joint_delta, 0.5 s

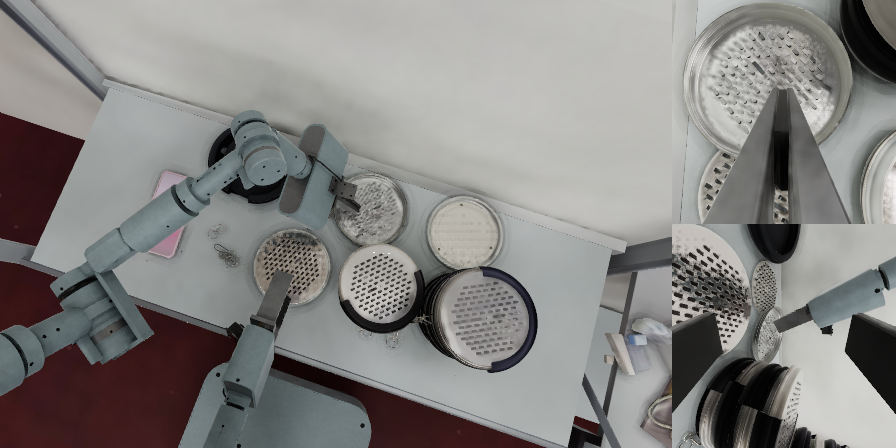R joints 134 -108 -149 -97 -62 72 -36, 363 51 129, 93 0 -37, 37 0 93, 88. L joints -163 -103 127 -75 -32 88 45, 556 -11 49, 0 -50 -87, -100 0 0, 0. Camera 357 -43 914, 18 5 -98, 31 -95 0

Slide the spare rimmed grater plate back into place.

L482488509566495456516500
